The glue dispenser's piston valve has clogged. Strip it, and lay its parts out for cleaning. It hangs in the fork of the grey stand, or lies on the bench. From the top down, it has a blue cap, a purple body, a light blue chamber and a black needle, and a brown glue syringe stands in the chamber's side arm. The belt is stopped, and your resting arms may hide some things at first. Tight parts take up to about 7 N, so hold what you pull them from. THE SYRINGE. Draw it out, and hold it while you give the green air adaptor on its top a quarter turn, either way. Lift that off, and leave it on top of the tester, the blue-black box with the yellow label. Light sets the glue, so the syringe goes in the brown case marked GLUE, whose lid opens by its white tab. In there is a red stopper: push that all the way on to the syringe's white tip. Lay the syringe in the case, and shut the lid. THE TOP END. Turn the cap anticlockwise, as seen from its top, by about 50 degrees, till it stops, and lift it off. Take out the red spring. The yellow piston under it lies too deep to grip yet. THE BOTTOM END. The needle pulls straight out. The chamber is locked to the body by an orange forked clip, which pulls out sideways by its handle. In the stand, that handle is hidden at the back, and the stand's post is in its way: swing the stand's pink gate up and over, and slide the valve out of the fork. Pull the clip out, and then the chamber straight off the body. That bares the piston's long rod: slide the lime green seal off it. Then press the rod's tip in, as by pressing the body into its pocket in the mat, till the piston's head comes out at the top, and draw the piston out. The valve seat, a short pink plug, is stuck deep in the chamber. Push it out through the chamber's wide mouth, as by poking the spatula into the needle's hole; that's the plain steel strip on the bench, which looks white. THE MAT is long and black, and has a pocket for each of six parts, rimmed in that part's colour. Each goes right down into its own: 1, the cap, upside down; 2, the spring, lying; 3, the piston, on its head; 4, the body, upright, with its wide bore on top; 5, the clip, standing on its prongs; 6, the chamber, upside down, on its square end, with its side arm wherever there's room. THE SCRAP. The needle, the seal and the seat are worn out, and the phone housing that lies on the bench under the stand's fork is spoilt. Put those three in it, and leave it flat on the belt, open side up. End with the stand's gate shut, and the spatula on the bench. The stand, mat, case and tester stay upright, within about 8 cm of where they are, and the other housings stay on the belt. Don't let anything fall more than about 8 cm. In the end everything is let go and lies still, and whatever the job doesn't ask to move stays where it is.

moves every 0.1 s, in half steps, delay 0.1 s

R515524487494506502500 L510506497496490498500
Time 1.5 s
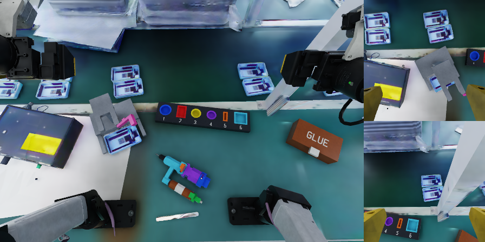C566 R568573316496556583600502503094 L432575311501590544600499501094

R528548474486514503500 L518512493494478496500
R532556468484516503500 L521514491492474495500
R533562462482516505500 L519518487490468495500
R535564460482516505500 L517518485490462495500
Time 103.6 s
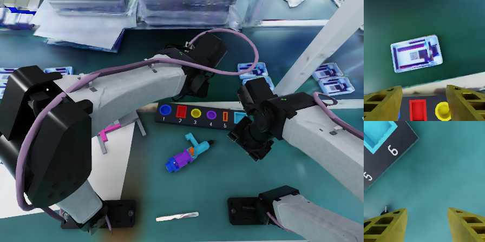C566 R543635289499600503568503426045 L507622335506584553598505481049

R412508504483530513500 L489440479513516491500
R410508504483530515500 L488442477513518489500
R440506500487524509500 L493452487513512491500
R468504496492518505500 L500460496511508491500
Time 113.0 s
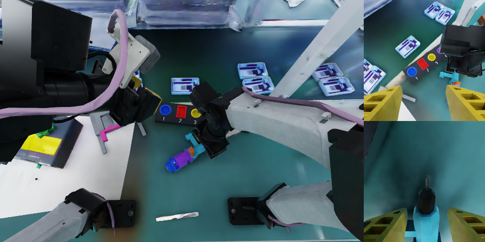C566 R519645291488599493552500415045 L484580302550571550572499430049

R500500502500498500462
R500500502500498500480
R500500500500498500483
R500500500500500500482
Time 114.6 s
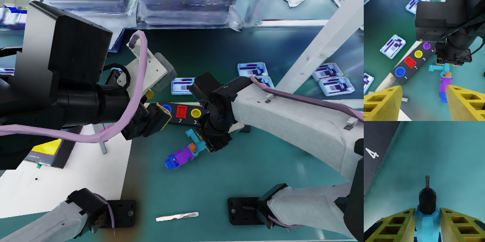C566 R520637291488599491552499414026 L491582293555574538558499418049

R482452507483502541490 L533518458495534508500
R473446508481502551490 L516512477498520506500
R470450506478500555490 L505502492502510502500
R466458502476500557490 L502500498502506502500
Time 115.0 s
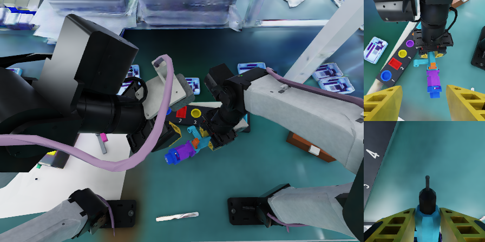C566 R520634292472595484548499412026 L496585287558577527544498410049

R464458498474500558490
R464452498474500560490
R466444502474502560490
R464440504476502563490
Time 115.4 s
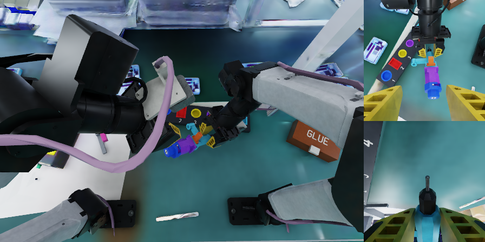C566 R518631292452583473546498411026 L496585287558577527543499410049

R466442502476504561490
R468444498476504557490
R472446498481504551490 L500496500
R474444502483504547490 L500496500
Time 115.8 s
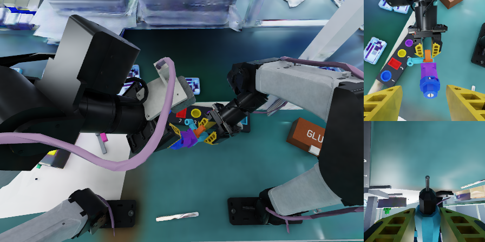C566 R515628293433565465545498411026 L496585287558578526542499409049

R476444504483506545490 L500496500
R476442504481508545490 L500496500
R480448503483508537490 L500496500
R484454503488508529490 L500496500
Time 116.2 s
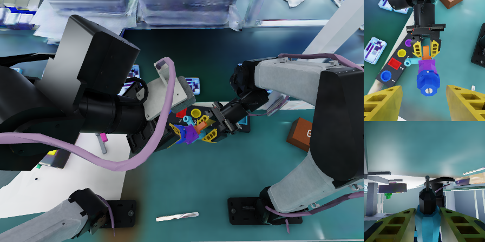C566 R513625293424552461545498411026 L496585287558578526542499409049

R488460503491508521490 L500496500
R490464505493508518490 L500496500
R490468505493508516490 L500496500
R492468505493508514490 L500496500
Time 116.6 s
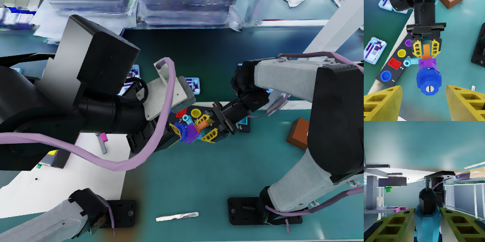C566 R513623293422549461545500411026 L496585287558578526542499409049

R492474505493506512490
R494480504493504508490
R496490500496502504490
R498496498
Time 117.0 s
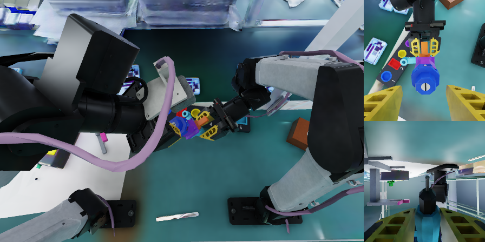C566 R512620294419544462542499409026 L496585287558577526542499409049

hold
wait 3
L502510504498500498500
L504518506
L504522506498500496500
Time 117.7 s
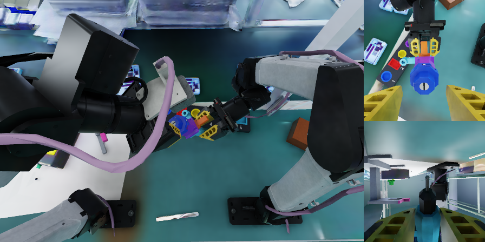C566 R512619294418543462542499409026 L496585287558577526542499409049

L508526507
L510528507
L514526507
L514528507
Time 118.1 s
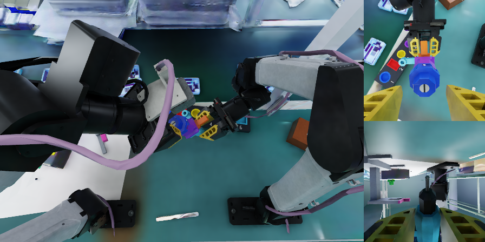C566 R512619294418543462542499409026 L496587287559577526542499409049

L514528507
L512522505
L508518505
L506518506
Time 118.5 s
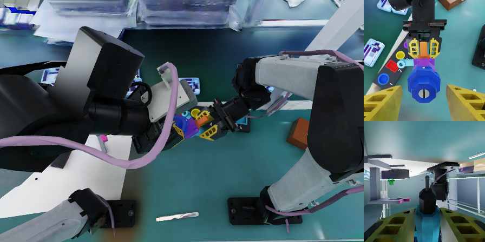C566 R512619294418543462542499409026 L498588287560576526542498409049

L504518504
L504518504
L502520504
L502516504
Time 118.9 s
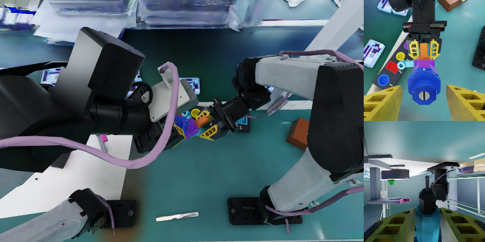C566 R511619294418543462542499409026 L498589288560576526542498409049

L502510504
L502504504
hold
hold
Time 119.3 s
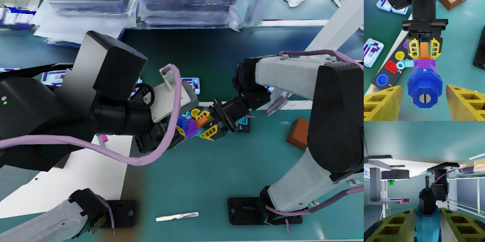C566 R512620294418543462542499409026 L498590288560576526542498409049

hold
hold
L498502500500500502460
L498502500500500502460
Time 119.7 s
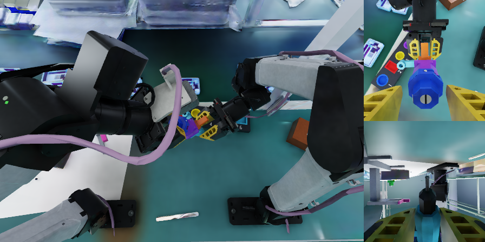C566 R512620294419544462542499409026 L498590288560576526542498409040

L498502500500500502469
L498502500500500502473
L498502500500500502473
L498502500500500502473
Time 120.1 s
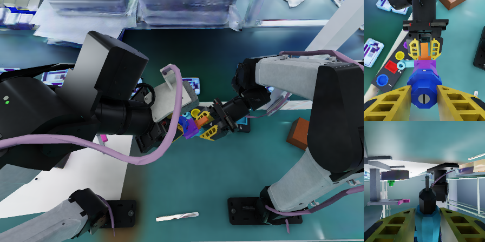C566 R512620294419544462542499409026 L498590288559576526542498409027

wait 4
L498500500492486497490
L498500500484472493490
L498500500477462490490
L496500502475454488490
L496498502473452486490
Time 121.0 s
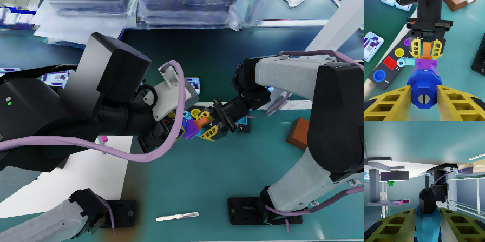C566 R512620293419544461542499409026 L498591288558577527552491415027

R498496502 L496498500471450486490
R498496502 L496498500471448486490
L498498500471448486490
L498498500471448486490
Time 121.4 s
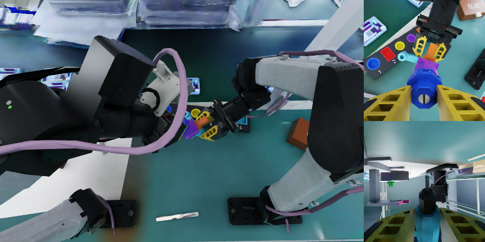C566 R512620293419545461543499410026 L498591288555578531569479431027

R498496502 L496498502471448486490
R498496502 L496498502471448486490
R498496502 L496498500471448486490
R498496502 L498496500469448486490
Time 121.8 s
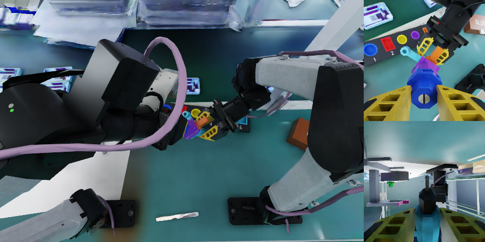C566 R512620293419545461543499410026 L498591289552579534582465455027

R498496502 L498498500469446486490
R498496502 L498496500477460488490
R498496502 L498496500487474491490
R498496502 L498496498492486495490
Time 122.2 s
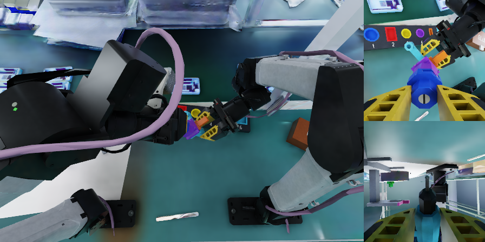C566 R512620293419545461543499410026 L498591289548580535587458475027

R498496502 L500496498494494498490
R498496502 L494488498496496498490
R498496502 L488480499
L486474495
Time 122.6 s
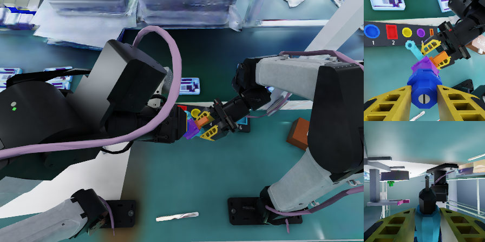C566 R512619293418543462542499409026 L498590288548580535588457479027

L484472493
R504508500 L485480491
R506510502504498494490 L487486491
R506512502504498494490 L488490493
